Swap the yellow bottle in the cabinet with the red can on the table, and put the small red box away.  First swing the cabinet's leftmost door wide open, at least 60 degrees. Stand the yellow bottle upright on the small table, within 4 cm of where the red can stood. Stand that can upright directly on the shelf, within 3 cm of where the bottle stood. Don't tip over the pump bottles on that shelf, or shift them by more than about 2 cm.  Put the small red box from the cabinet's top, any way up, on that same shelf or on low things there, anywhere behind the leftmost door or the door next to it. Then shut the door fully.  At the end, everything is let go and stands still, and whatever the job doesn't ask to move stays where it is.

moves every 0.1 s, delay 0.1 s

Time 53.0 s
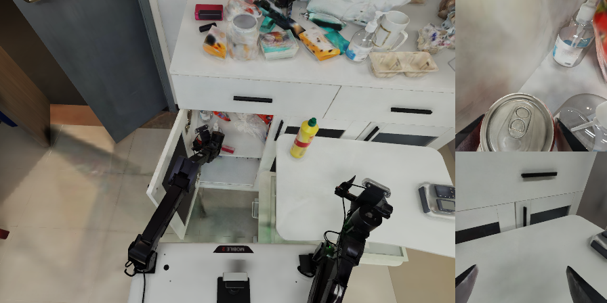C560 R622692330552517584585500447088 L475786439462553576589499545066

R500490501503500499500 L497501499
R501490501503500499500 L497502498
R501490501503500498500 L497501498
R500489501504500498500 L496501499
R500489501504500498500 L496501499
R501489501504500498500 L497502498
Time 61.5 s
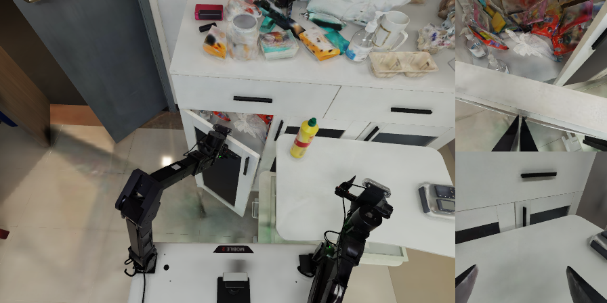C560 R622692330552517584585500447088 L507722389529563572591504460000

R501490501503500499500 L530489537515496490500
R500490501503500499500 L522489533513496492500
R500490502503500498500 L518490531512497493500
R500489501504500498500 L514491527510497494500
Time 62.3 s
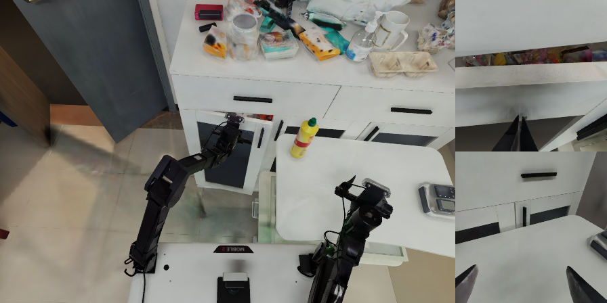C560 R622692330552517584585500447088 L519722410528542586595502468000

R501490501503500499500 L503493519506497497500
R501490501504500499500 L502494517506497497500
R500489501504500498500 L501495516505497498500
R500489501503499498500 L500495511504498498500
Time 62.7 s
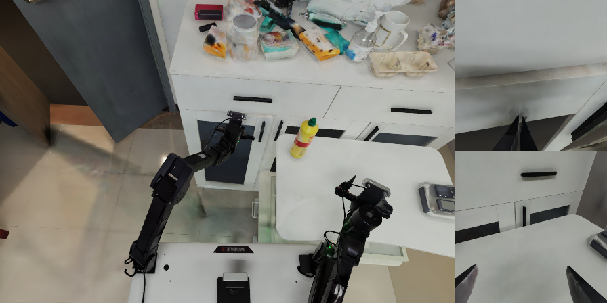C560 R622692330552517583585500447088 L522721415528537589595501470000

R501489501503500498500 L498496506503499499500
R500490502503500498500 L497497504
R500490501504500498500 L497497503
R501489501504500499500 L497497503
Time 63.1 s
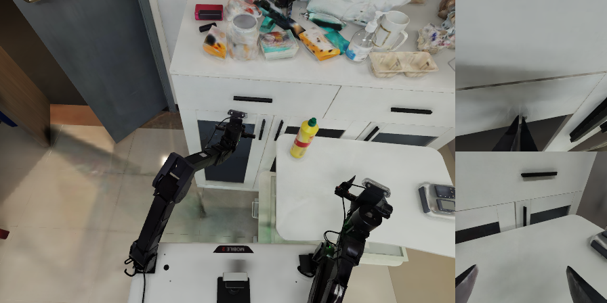C560 R622692330552517584585500447088 L522721415528536589595501470000

R501489501503500499500 L497497503
R500489502503500498500 L497497503
R500489501504500498500 L497497503
R501489501504500498500 L497497503
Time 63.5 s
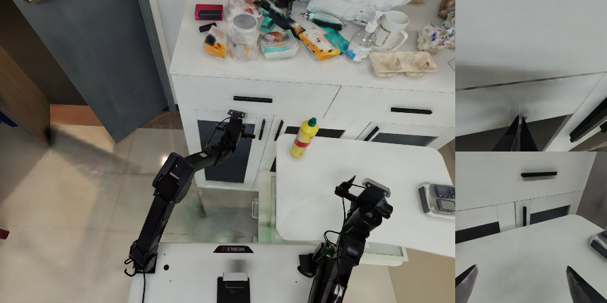C560 R622692330552517584585500447088 L522721415528535589595501470000

R501490501503500498500 L497498503
R500490501503500498500 L497499502
R500490501504500499500 L497499502
R501490501503500499500 L497499502
R501490501503500498500 L497499502
R500490502503500498500 L497499502
R500490502503500499500 L497499502
R501490501504500499500 L497499502
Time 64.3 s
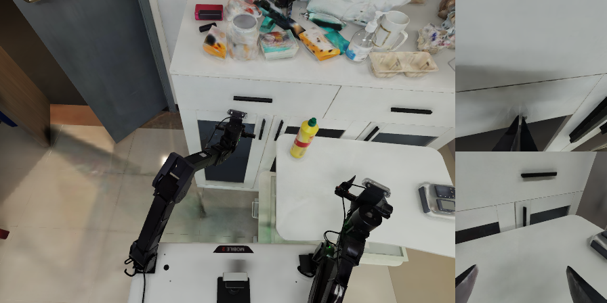C560 R622692330552518584585500447088 L522720416529535589595501469000

R501489501504500498500 L498499502
R500489501504500498500 L498499502
R500489501504500498500 L498499501
R501490501503500498500 L498499502
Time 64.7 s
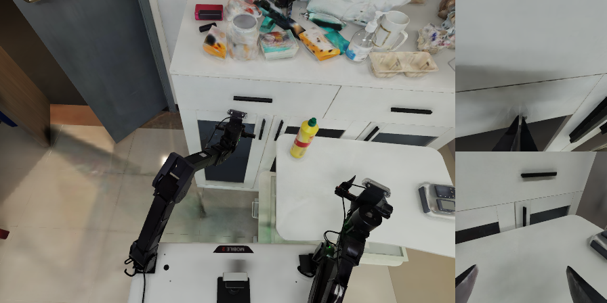C560 R622692330552517584585500447088 L522720416529535589595501469000

R501490501503500498500 L495496492500499500518
R501490501503500499500 L492492483500499500518
R500490502503500499500 L491487469499500500540
R500490502503499498500 L493483460499502500532
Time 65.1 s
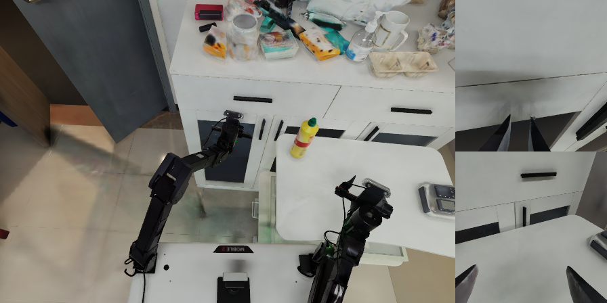C560 R622692330552517583585500447088 L516718412525534591596501473030

R501489501504500498500 L496485457499503500540
R500489501504500498500 L496488460498503500530
R500489501504500498500 L497492468498502500530
R501490501503500498500 L499495474498502500517
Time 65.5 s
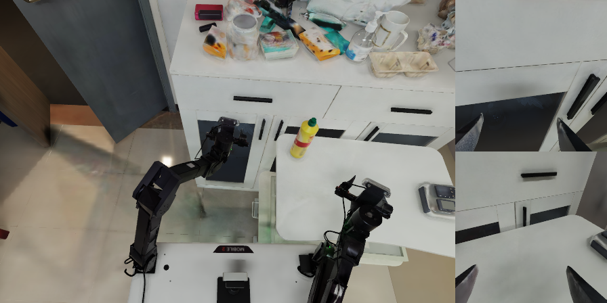C560 R622692330552517584585500447088 L513711399526533591596501472080

R501490501503500499500 L502500483498502501507
R501490501503500499500 L504503490498502501500
R500490501504500498500 L505505493497502501500
R500490502504499498500 L506505493497502500500
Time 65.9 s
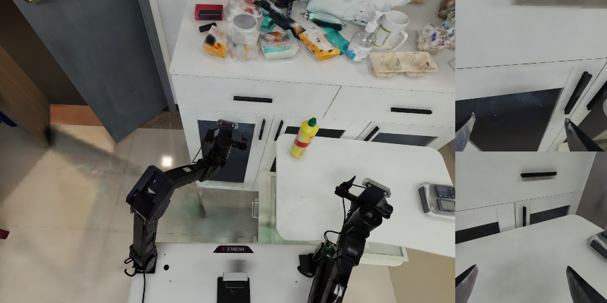C560 R622692330552517583585500447088 L512710396526533591596501472087

R501490501503500498500 L506505493497502500500
R500489502503500499500 L506505493498502501500
R500489502503500499500 L506504493498502501500
R500489501503500498500 L505504493498502501500
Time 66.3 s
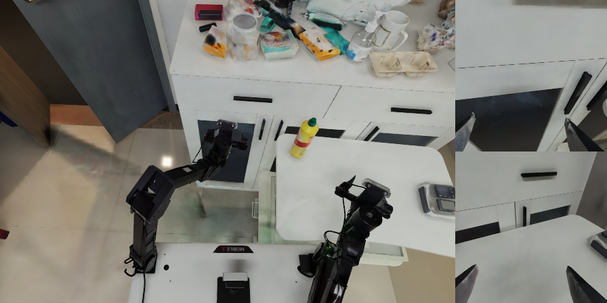C560 R622692330552517584585500447088 L512710396526533591596501472087

R501490500503500498500 L505505494497502501500
R501490500504500498500 L505505494497502501500
R500490501503500499500 L505504494497502501500
R500490502503500499500 L506504494498502501500
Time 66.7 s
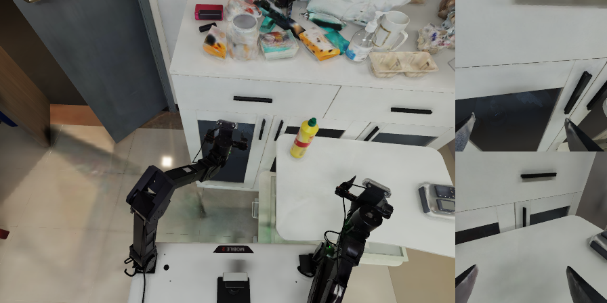C560 R622692330552517584585500447088 L512710396526533591596501472087

R500491501503500499500 L505504494498502501500
R500489501503500498500 L505504494498502501500
R501489501503500498500 L506504494498502500500
R501490501503500498500 L506504494498502500500
R501490501504500498500 L505504494498502501500
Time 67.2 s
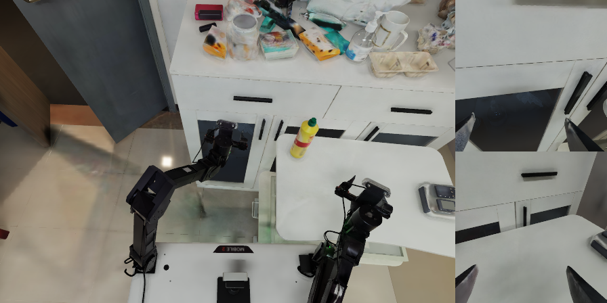C560 R622692330552517584585500447088 L512710396526533591596501472087

R500489501504500498500 L505505493497503501500
R500489501504500498500 L505505493497502501500
R501490501503500499500 L506505493497502501500
R501490501503500499500 L505506494497502501500
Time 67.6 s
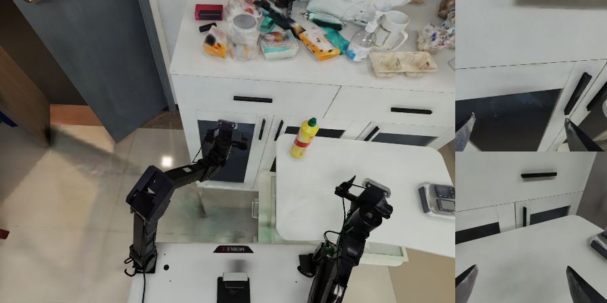C560 R622692330552517584585500447088 L512709396526532591596501472087

R500490501503500498500 L506505494497503501500
R500489501503500498500 L506505494497503501500
R501489501504500498500 L506506493497503501500
R501489501504500499500 L506505493497502501500
R500489501503500499500 L505505494497502501500
R500489502503500498500 L506506494497503501500
R500490501503500498500 L506505494498503501500
R501489501504500498500 L506505493498503501500
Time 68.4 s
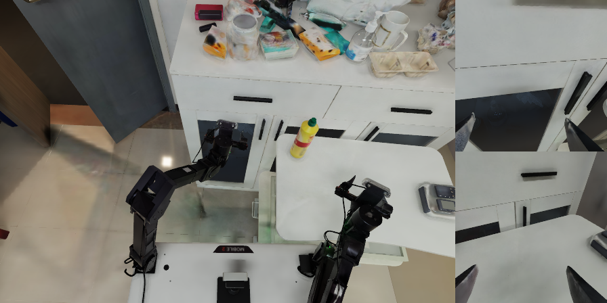C560 R622692330552517584585500447088 L512709396526533591596501472087

R501489501504500498500 L505505494497502501500
R500490502503500498500 L505505494497502501500
R500490501503500498500 L506505494497502501500
R501490501504500499500 L506505494497502501500
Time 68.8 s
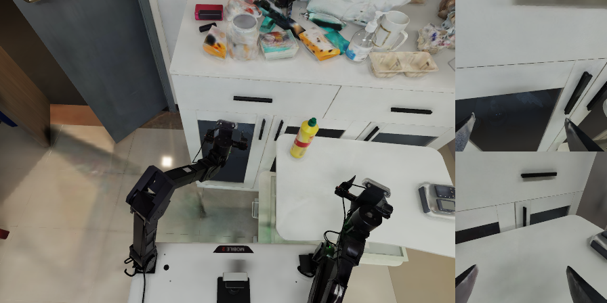C560 R622692330552517584585500447088 L512709396526533591596501472087

R501490501504500499500 L506505494497503501500
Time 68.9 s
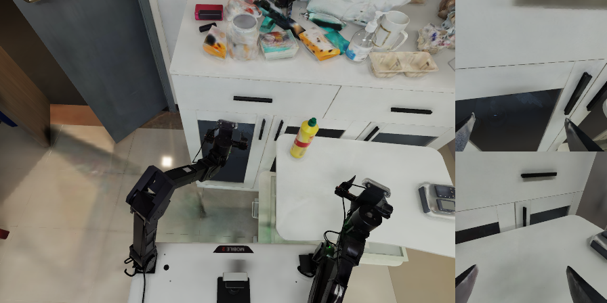C560 R622692330552517584585500447088 L512709396526532591596501472087

done
